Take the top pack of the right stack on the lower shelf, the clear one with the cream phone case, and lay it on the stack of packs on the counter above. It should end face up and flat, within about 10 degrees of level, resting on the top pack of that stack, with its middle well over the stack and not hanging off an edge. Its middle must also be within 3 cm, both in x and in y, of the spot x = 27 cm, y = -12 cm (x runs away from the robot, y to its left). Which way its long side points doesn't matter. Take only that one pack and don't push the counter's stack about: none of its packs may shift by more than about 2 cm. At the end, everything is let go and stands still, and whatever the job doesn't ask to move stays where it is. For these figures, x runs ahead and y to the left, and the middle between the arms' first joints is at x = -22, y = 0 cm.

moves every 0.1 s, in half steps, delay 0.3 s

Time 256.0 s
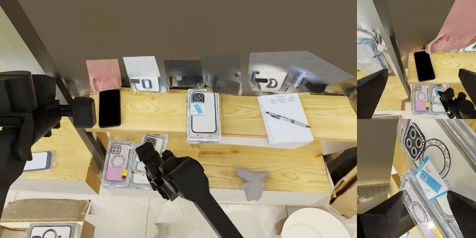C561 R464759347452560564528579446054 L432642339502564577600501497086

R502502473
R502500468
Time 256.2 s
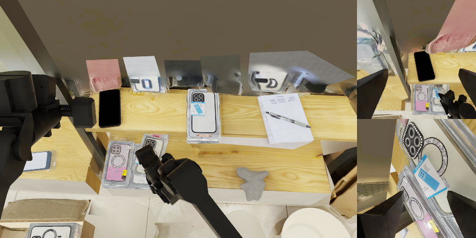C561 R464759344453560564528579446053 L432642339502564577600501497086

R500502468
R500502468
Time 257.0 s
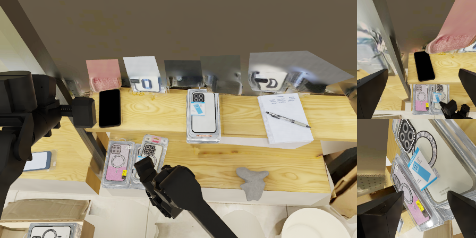C561 R464759333453561564529579446053 L432642339502564577600501497086

R499500470
R501498470
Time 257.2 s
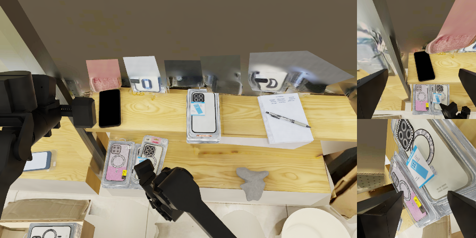C561 R464759331453561564528579446053 L432642339502564577600501497086

R500498472
R500500472
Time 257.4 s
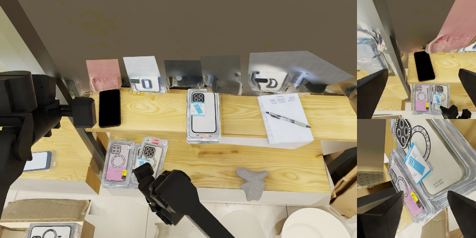C561 R464759328453561564529579446053 L432642339502564577600501497086

R498498478
R500486478
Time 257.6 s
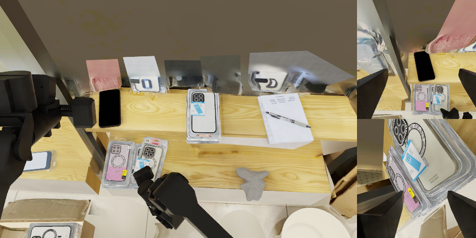C561 R464759325453561564529579446053 L432642339502564577600501497086

R501472477
R498460454
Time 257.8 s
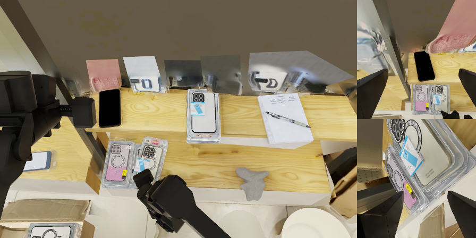C561 R464759323453561564529579446053 L432642339502564577600501497086

R496456434
R498472454
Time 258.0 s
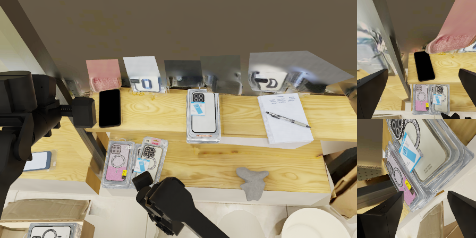C561 R464757320453561564529579446053 L432642339502564577600501497086

R501490487
hold
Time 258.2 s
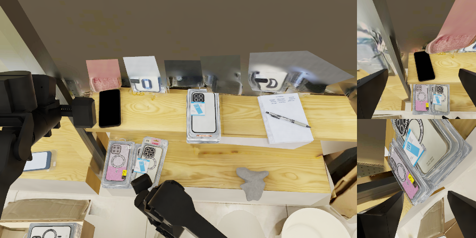C561 R463752314453561564529579446053 L432642339502564577600501497086

hold
hold
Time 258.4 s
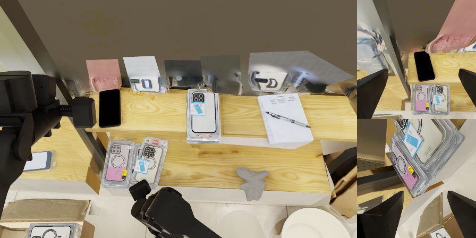C561 R464750312453561564528579446053 L432642339502564577600501497086

R506498511504498501507
R514500518504496500507
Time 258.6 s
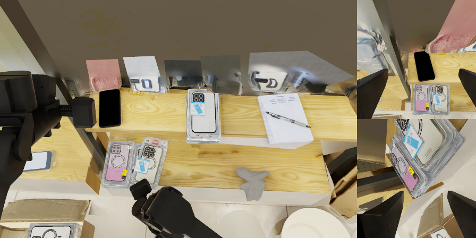C561 R464750312453561564528579446053 L432642339502564577600501497086

R519502522504494500500
R519502522504494500500
R519502522504494500500
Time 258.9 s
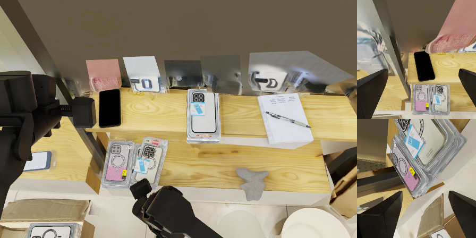C561 R464750313452559565529580447058 L432642339502564577600501497086

R519502522505494498500
R518502520505494498500
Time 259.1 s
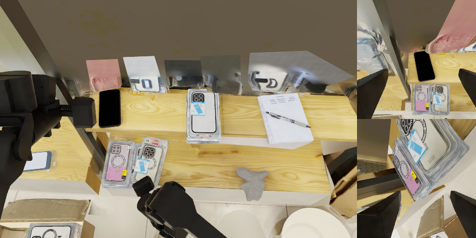C561 R466750316450558564530581449060 L432642339502564577600501497086

R516500519504496500500
R518502520504494500507
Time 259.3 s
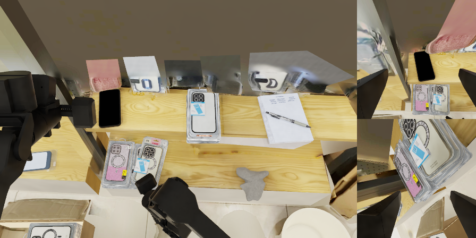C561 R468750318450558564531582451060 L432642339502564577600501497086

R517502522504494500507
R517504522504494500505
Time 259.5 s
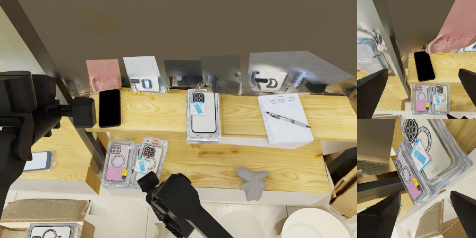C561 R470751320449557564532582453060 L432642339502564577600501497086

R517502524504494500500
R517502524505494498500
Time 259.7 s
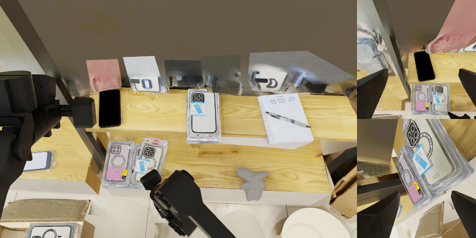C561 R472751322448556564533583455065 L432642339502564577600501497086

R518502524505494498500
R518500524506496500500
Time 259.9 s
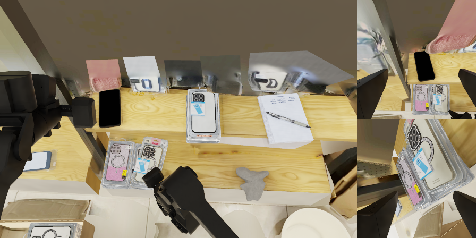C561 R474751325446555564534584457068 L432642339502564577600501497086

R517500524504496500500
R513504522504494500509
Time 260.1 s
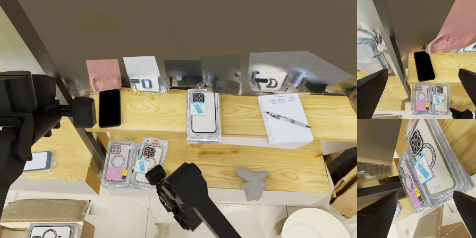C561 R475751327445554564535584459068 L432642339502564577600501497086

R512506524504494500509
R511506526504496500505
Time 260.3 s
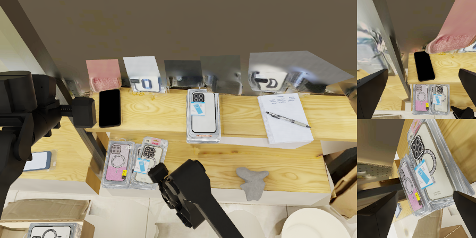C561 R477751330444553564535585461068 L432642339502564577600501497086

R511506528504496500500
R512508524504494500500
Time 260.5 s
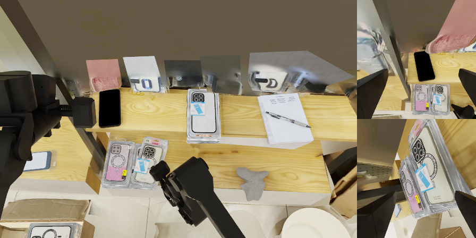C561 R478752332443552563537585463077 L432642339502564577600501497086

R511506526504494500500
R511506526504496500500
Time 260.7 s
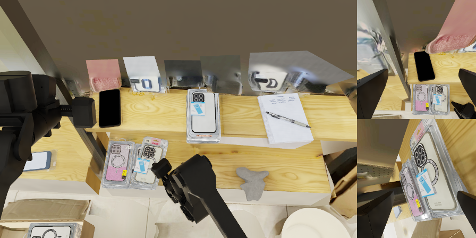C561 R479752334442551564537586464077 L432642339502564577600501497086

R510506523504496500500
R509508521503496499509
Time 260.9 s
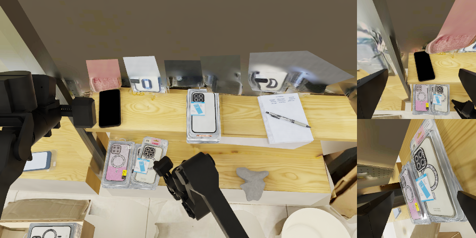C561 R480753336441551563537586466077 L432642339502564577600501497086

R509506521503496499509
R508506518503496499505
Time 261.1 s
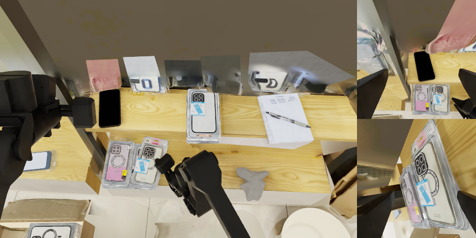C561 R481754339440550563538587468077 L432642339502564577600501497086

R507506516
R507504516503498499500
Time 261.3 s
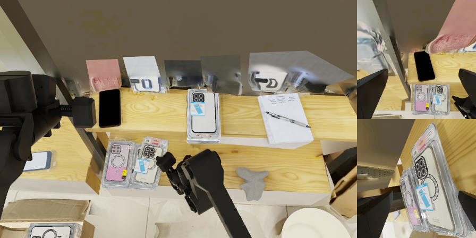C561 R482755341439549563538587469084 L432642339502564577600501497086

R504504512503496499500
R504504512
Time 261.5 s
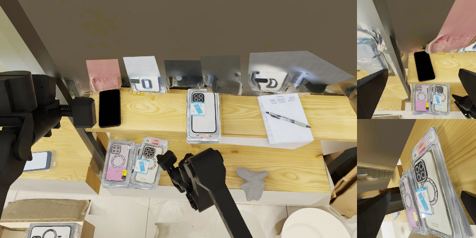C561 R483755343439549562539587470086 L432642339502564577600501497086

R505504510502498501500
R505504510
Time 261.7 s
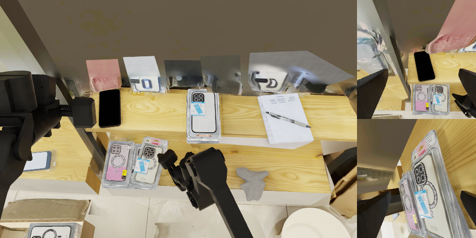C561 R484756344438548562539587471086 L432642339502564577600501497086

R503502508502498501500
R503502508
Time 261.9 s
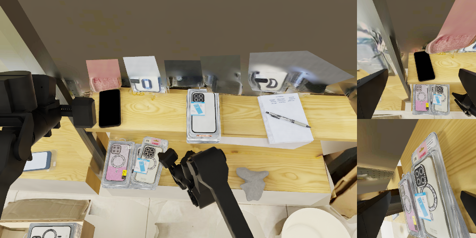C561 R484756345438548562540587472086 L432642339502564577600501497086

R503504508503498499500
R503502510
